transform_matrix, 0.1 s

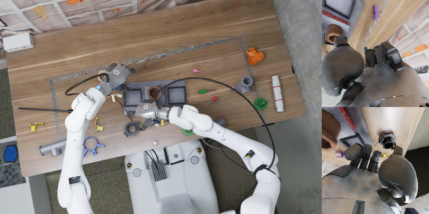R 451 99 106, -19 35 -92, -88 -48 0, 68, tips -59 -121 241, -58 -205 240, -11 -127 172, 11 -127 167, 23 -134 139. L 626 92 204, 12 -4 -99, 90 -41 12, 62, tips -80 130 220, -80 205 221, -32 148 127, -13 151 125, 2 166 111. Camera 290 20 1384, 16 -3 -99, -21 -98 0
right matrix: 0.444 -0.875 -0.192 0.451 -0.804 -0.484 0.347 0.099 -0.396 0.000 -0.918 0.106; gripper: 0.068; thumb: -0.059 -0.121 0.241; index: -0.058 -0.205 0.240; middle: -0.011 -0.127 0.172; ring: 0.011 -0.127 0.167; little: 0.023 -0.134 0.139
left matrix: 0.412 0.904 0.115 0.626 0.911 -0.410 -0.040 0.092 0.012 0.122 -0.993 0.204; gripper: 0.062; thumb: -0.080 0.130 0.220; index: -0.080 0.205 0.221; middle: -0.032 0.148 0.127; ring: -0.013 0.151 0.125; little: 0.002 0.166 0.111

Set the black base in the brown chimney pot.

right matrix: 0.482 -0.859 -0.172 0.445 -0.808 -0.512 0.292 0.112 -0.339 -0.002 -0.941 0.103; gripper: 0.067
left matrix: 0.412 0.904 0.114 0.626 0.911 -0.411 -0.041 0.092 0.010 0.121 -0.993 0.204; gripper: 0.064
